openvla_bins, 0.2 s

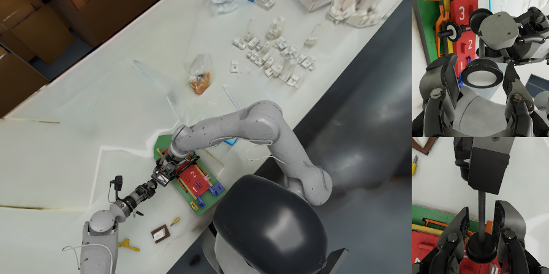R -204 172 972, -54 68 49, -79 -61 -2, 29. L -226 201 934, 54 -43 73, 36 -66 -66, 52. Camera 1186, 0 -30 -95

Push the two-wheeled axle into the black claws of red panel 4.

128 128 128 128 128 128 0 128 128 128 128 128 128 23
